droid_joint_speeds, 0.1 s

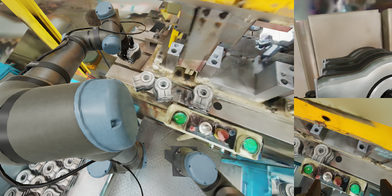R joints -137 -77 -43 -132 110 -45, 154 -448 1013, 47 1 -88, 2 -100 0, 87. L joints -80 -102 -97 -60 79 -53, 633 152 513, 24 -13 -96, 85 -44 28, 69. Camera 71 2 1055, 41 3 -91, 4 -100 -2

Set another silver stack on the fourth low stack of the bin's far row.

[0.00, 0.00, 0.00, 0.00, 0.00, 0.00, 0.00, 0.16, 0.31, -0.23, -0.04, 0.07, -0.22, 0.67]
